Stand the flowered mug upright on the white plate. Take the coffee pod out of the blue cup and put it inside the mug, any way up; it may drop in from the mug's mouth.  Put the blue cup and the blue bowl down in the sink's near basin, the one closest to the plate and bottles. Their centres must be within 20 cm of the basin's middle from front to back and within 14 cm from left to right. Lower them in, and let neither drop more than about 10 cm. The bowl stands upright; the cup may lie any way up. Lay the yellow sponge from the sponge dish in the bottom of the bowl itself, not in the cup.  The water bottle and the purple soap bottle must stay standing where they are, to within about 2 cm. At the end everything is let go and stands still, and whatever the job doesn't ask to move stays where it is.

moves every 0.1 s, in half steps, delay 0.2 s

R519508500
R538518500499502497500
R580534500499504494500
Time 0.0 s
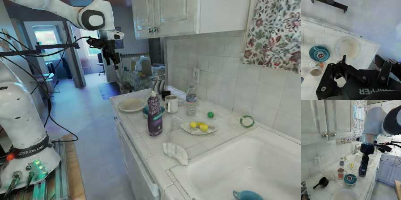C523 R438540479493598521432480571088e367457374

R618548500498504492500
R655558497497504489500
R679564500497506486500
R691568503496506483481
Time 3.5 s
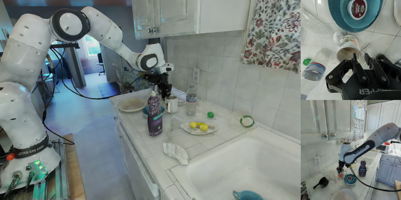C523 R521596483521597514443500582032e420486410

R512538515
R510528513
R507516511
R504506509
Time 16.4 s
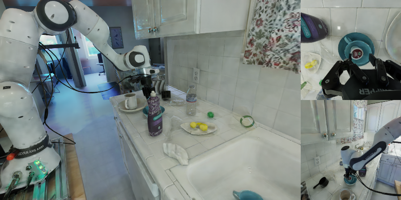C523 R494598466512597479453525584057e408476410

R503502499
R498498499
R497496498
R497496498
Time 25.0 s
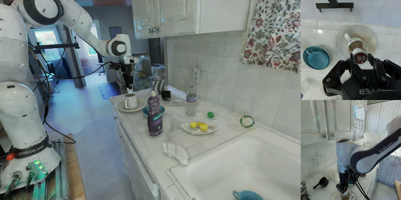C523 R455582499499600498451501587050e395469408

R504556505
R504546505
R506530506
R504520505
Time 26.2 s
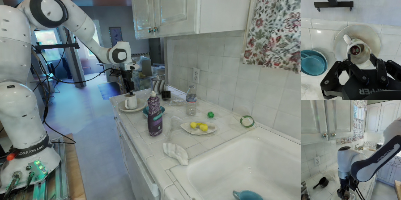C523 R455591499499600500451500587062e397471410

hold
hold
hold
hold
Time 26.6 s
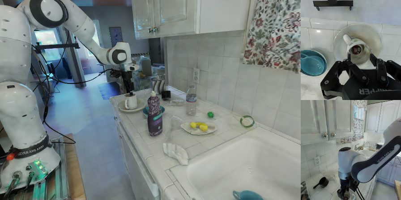C523 R455592499500600500451500587062e397471410

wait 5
R500476500
R499456502
R502412492501520498500
R504376482500538496500
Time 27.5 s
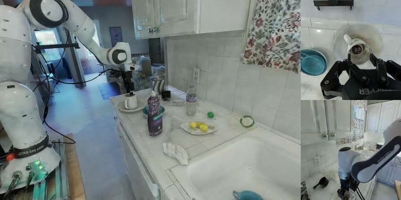C523 R456590499501600501452500588062e396470408

R511360452502558492500
R515360430505570491500
R521390405507578493493
R524422385509582494493
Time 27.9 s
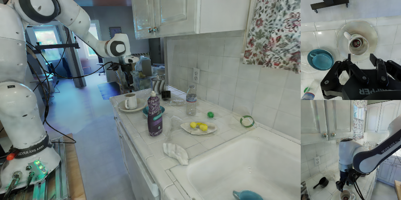C523 R460574497506600503473498596062e392466403

R527458376510584495486
R530480375511584493492
R535506385516584493485
R539524395519584493492
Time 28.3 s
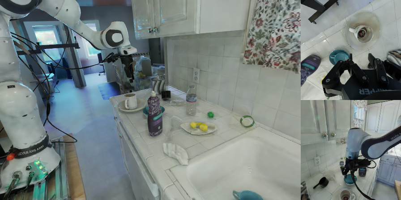C523 R467564482512599505516494599046e386461392

R539550406521584492484
R538568415523582493491
R532592428525582494486
R527608437525582494493
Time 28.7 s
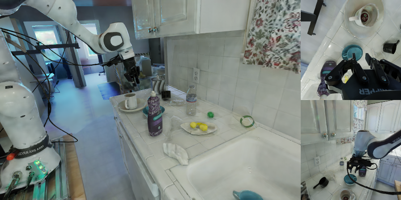C523 R476571467520598508559481578028e385459387

R528626451524576496494
R530640467525572497500
R529626483517552499500
R526606495512534500500
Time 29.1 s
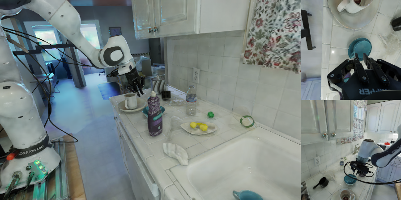C523 R480588459527596512583471548022e390461389

R521566504506518501500
R517532506503508499500
R516508505
R517498503
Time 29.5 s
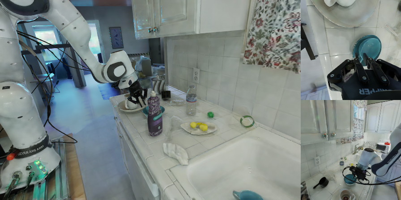C523 R481599459528595512587470539022e395464394

R515496502
R512498503
R511500502
R507502500
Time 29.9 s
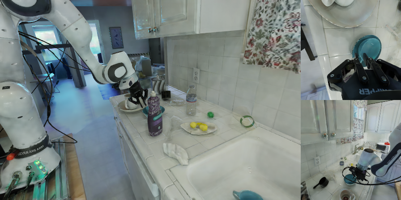C523 R482598459528595512587469538022e396464395

R504504498
R501506498
hold
hold
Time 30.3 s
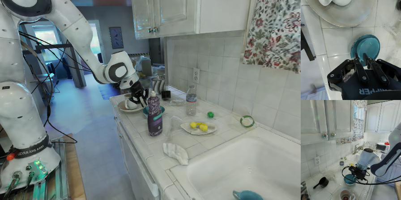C523 R483598459529595512587469538022e396464395

hold
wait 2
R502500504496500510500
R507502507494502517500
R511510509494500517500
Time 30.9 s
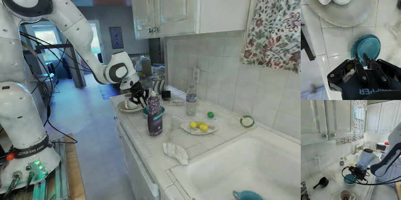C523 R483599459527596511588471537022e397465396

R513516510495498516500
R509532508495496511500
R507544507498496508500
R506548506499496506500
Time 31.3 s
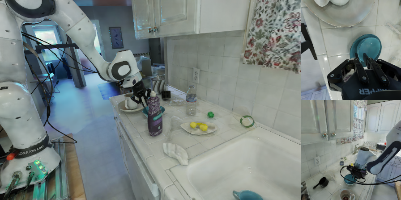C523 R485601460522597508590477536022e400467398

R506548506500496504500
R508538510
R510530511503494502500
R508518510504494500500
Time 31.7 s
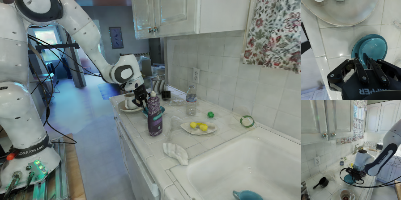C523 R485607460520598506591479537022e403469401

R506510509504496500500
R503504507504496500478
R503500507504496500478
R501500506504496500481
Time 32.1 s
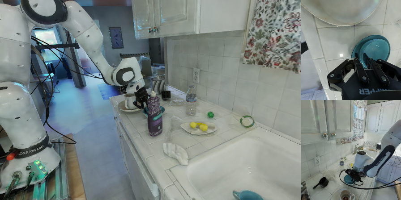C523 R486609460519598506591480537014e404470402

R501500506503496499491
R500502504503496499495
R501500503503496499495
R499500502501498498495
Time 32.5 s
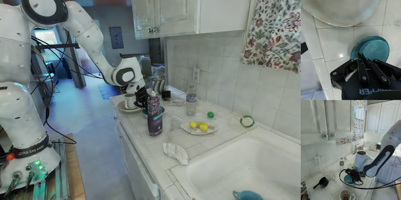C523 R486609461519598508590479537004e405470402

hold
hold
hold
hold
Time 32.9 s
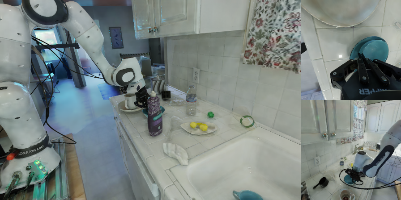C523 R486609461520598509590478538004e405471402

hold
R497500498
R497500498
R498500496
R498500496
R498500496
R498500496
R498500496
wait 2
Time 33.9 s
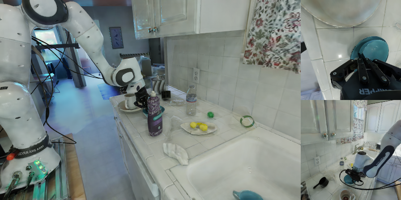C523 R486609461520598508590478539004e405471402

hold
hold
hold
R499476497
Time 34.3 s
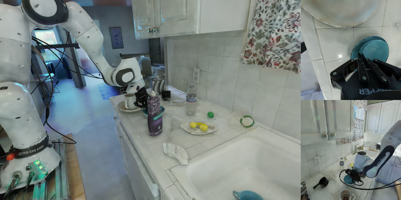C523 R486609461520598508590478538004e404470402

R499454497
R499420497
R498392499499498502496
R509368489496490502496
R520354479494480501496
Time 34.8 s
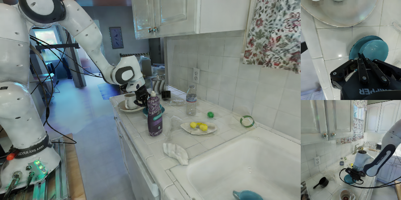C523 R487601461521597508590478537004e400467398

R552348454490466501496
R579348433487456502496
R605366410486448503496
R620386397486442503496
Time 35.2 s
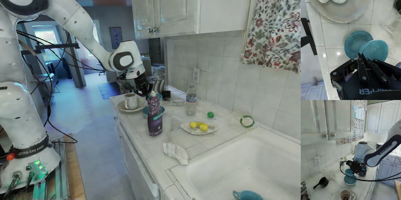C523 R494580453521598506583479551004e395463391

R624420386483434504496
R626446380482430506496
R622474375481426507496
R623494373481422507496
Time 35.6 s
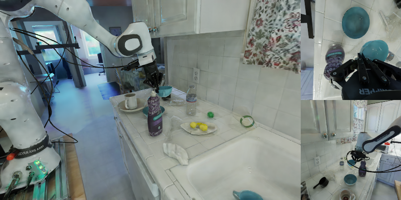C523 R508568435520598503568484572004e395462386

R620516370481418507496
R615528367481416507496
R610540363480416509496
R605546360482416510496
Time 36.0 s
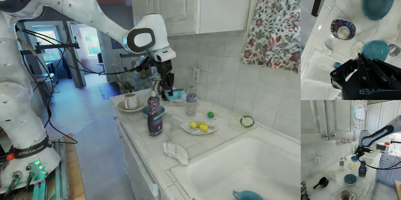C523 R524568411518598499537494593004e402464384

R600552360484416511496
R599558359485418509496
R597562358487420510496
R596566359487422510496
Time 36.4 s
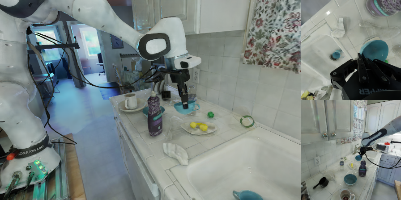C523 R535576386516599494499506600004e413470382

R595572361489424510496
R594576363491428511496
R594580363494434510496
R592584362495438509496
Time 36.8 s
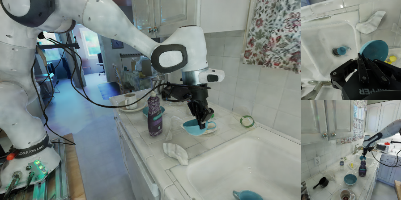C523 R544586361514599490464515592004e425478376

R587582375498448508496
R582580390500456507496
R567566429504470505496
R557554460506480501496
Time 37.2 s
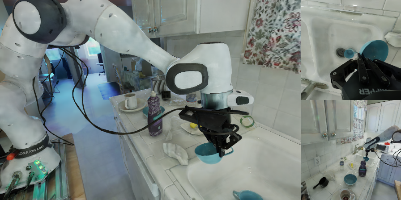C523 R553599336512598487441518579004e436491368

R546534491507486500496
R537516509509490501496
R532504517510492499496
R526500516510492499496
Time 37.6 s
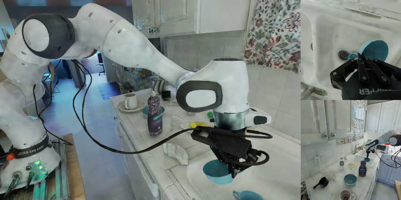C523 R556604331512598486438518576004e440497365

R522500514509492501496
R519502512509492501496
R519500507507494500496
R517498503
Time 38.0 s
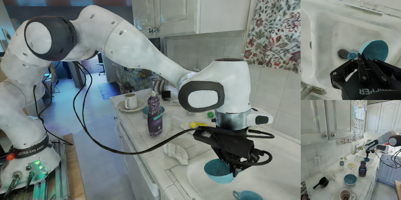C523 R557605333511599489436516575004e441499365

R513496501
R509496501
R503496502
hold
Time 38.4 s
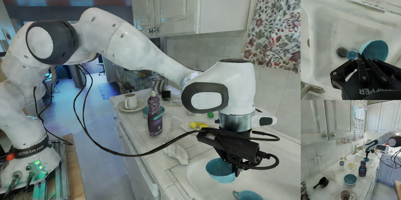C523 R560605333512599491435515575004e442500364

hold
R496500500
R496500500
R496500500
R496500500
R496500500
R496500500
R496500500
R494522501499500502496
R492544505498500503496
R490592508494500510496
R491634511489500514496
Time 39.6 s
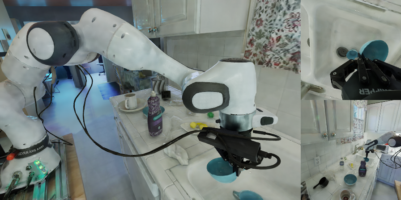C523 R559607334511599491435513574004e443503364

R493670512485500521496
R499690509479500522496
R507688504479502520496
R514678499480502518496
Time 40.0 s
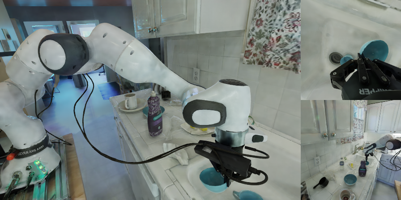C523 R554627337501599489432508573004e447513365

R521640492483502508496
R527606486486502503496
R529566483489502498496
R527538484490502496496
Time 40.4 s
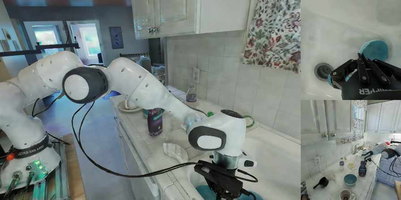C523 R553653339492598484431506572004e451535366

R526514485493504496496
R520502487493504496496
R515502488493504496496
R512502488494504499496
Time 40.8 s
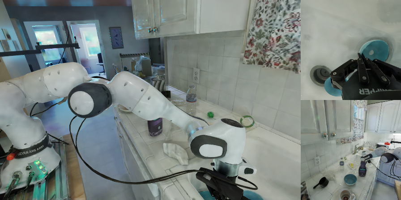C523 R555656338493598483431507572004e451542366

R509502489494504499524
R509502489494504499524
R509504489494502499523
R505504491497502498513
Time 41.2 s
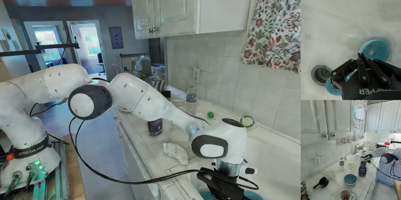C523 R556656338493598482432509572020e451544366

R502502497
hold
hold
hold
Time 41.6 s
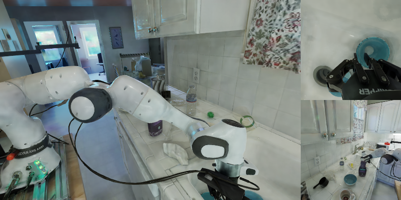C523 R556657337493598481432510573028e451546366

hold
hold
hold
hold
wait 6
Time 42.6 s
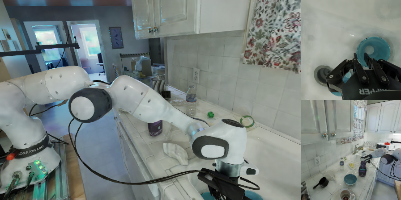C523 R557657337494598480432510573028e451546366

R496500500
hold
hold
hold
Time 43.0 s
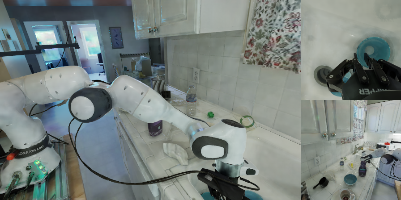C523 R556657337494598481432510573028e451545366

hold
hold
hold
hold
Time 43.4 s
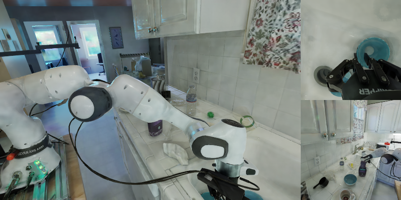C523 R556656337494598481432510573028e451543366

R502480504
R503460507
R505418510500504500500
R506386513500508500500
R508350521503524499500
R504328528506538499500
R497322550507554500500
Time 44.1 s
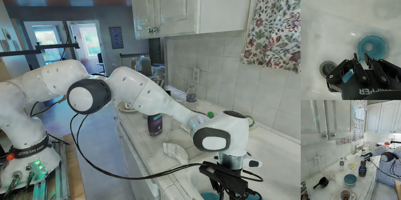C523 R560640338496598481436512576028e451534367

R493324569510564499500
R486346599512572500509
R481366622512576500509
R477396648512580500516
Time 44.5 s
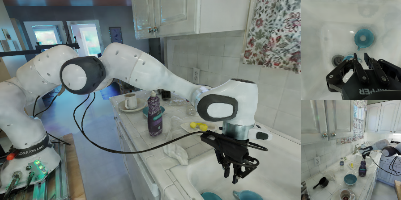C523 R562616346495599486459511590029e450521370

R475418663511582502508
R473442674510582504515
R474456676510580506508
R474472676510576506513
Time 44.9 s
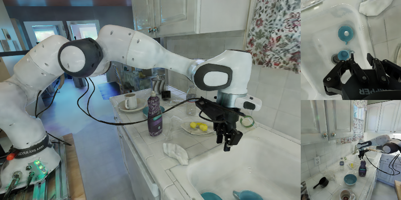C523 R561600373494600495502505600050e447512379

R476480676507572507506
R478490665507562507505
R481496657505552508500
R484506624503536507500
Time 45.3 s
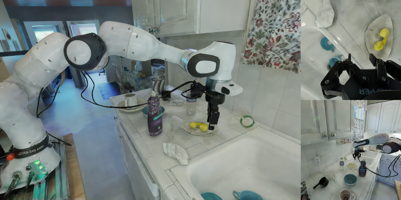C523 R559598398492600501532501595060e445510386

R490512592503522507500
R496526552502514504500
R501538524502508504500
R506534509502506504500
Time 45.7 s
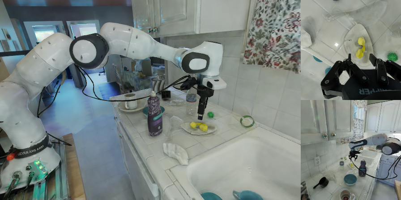C523 R555598415491600503545501589060e444510392

R509526505
R513516506
R515508507
R515504507
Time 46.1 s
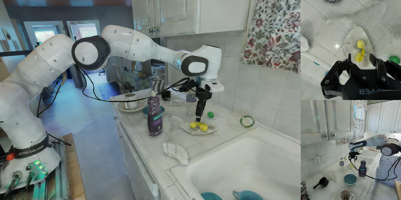C523 R554602415490599503546502589060e445512393

R515504507
R515502507
R516498508
R514490508
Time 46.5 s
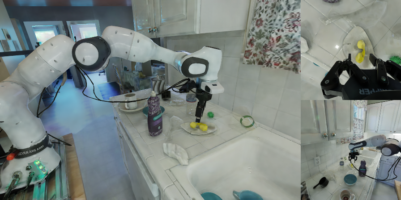C523 R554604415489599504547502588060e445513393

R512482507
R507482504
R503486502
R500494500
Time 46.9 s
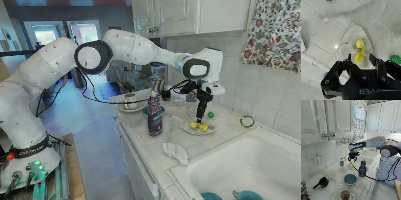C523 R556603416490599505547501588060e446516393

hold
R497504498
R497504498
hold
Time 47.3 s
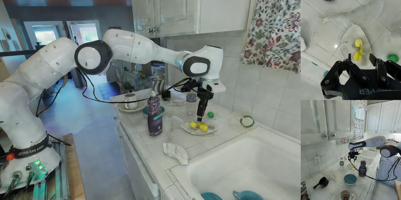C523 R557603416490599505547501588060e446516393

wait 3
R497516505500504500500
R495532509500508500500
R495548509500508500500
R496556510
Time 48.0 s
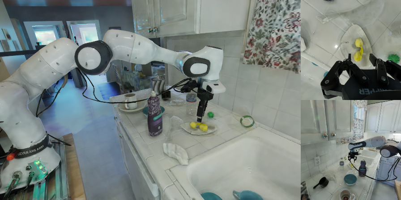C523 R556604416489599505549501587060e446517393

R499558509
R501556510
R501546510
R502538508
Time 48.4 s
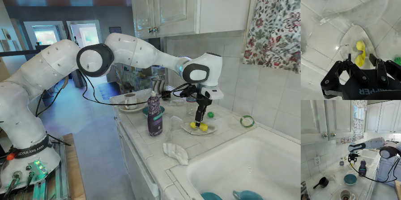C523 R555613416488599505550502586060e447519394

R504522509
R505512508
R505504508501500494460
R505502508501500494460
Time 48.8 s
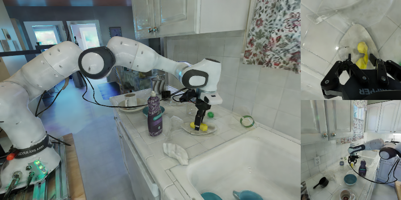C523 R554616416488599504551502586059e447520394

R504502509500500496460
R502502508500500496460
R500500507501500498463
R497498505501500498473
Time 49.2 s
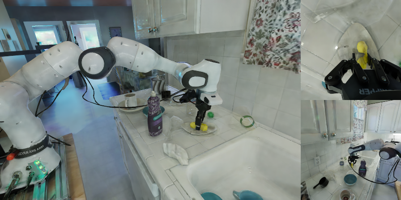C523 R555617417490599505551501586027e447520394

R496496502500500500479
R496494500500500500479
R496494500500500500479
R497496501
